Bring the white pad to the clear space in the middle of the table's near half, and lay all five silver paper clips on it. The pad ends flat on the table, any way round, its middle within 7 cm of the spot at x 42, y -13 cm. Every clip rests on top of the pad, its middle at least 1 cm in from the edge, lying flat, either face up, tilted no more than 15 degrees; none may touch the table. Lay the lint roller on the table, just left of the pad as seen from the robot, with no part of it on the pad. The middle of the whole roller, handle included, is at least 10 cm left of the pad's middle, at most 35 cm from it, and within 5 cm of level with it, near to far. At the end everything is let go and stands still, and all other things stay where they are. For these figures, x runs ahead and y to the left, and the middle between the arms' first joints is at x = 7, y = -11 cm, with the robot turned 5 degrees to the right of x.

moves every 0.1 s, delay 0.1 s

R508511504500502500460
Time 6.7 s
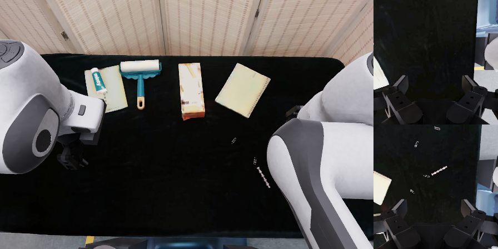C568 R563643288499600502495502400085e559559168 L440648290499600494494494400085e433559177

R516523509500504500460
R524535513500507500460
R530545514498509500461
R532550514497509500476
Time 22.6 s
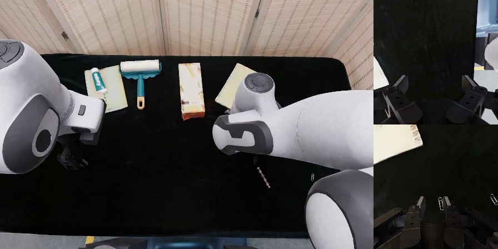C568 R546711322501600498565498424030e560563247 L440648290499600494494494400085e433559177

R500507487502486501500
R499508489502487501500
R499506491502490502500
R499508493501494502500
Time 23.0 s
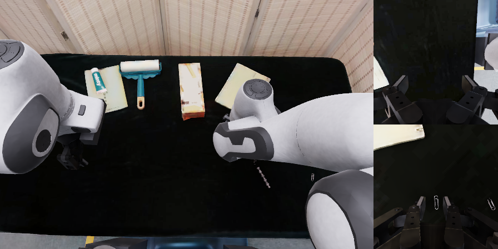C568 R546712320502600499573498432030e560563247 L440648290499600494494494400085e433559177

R499510494501496502500
R499510495501497502500
R499511496501497502500
R499511496501498502500
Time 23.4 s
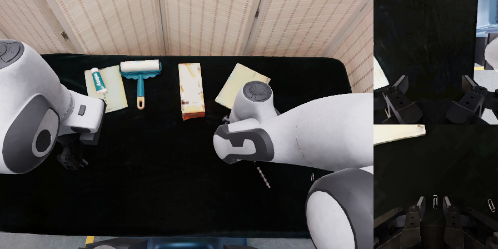C568 R546714319501600499575498433030e561564248 L440648290499600494494494400085e433559177

R500509497501498502500
R500508497
R501506498
R500505498
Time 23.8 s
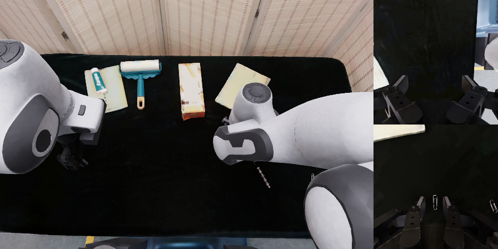C568 R546715319501600499575498433030e561564249 L440648290499600494494494400085e433559177

R500504498
R500504498
R500504498
R500504498
R500504498
R500504497
R500504497
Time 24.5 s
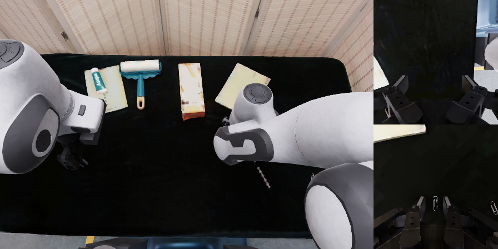C568 R546715319500600500575499434030e561564249 L440648290499600494494494400085e433559177

R499502497
R499501498
R499501498
R499501498
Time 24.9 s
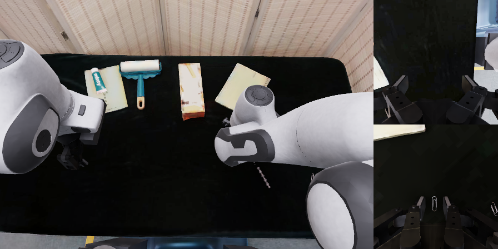C568 R546716319500600500576500435030e562565249 L440648290499600494494494400085e433559177

R499501498
R499501498
R499501498
R499501498
R499501498
R499501498
R499501498
R499501498500500500470
R499501498500500500470
R499501498500500500471
R501499498500500500486
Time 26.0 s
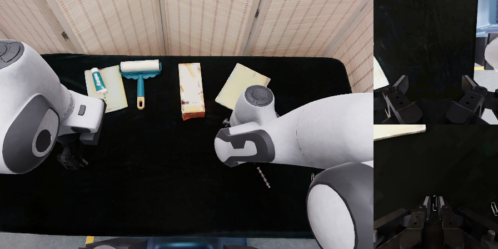C568 R546716319500600500576500435007e561564249 L440648290499600494494494400085e433559177

R502497498500500500493e500497496
R502496498500500500493
R502496498500500500493
R502497498
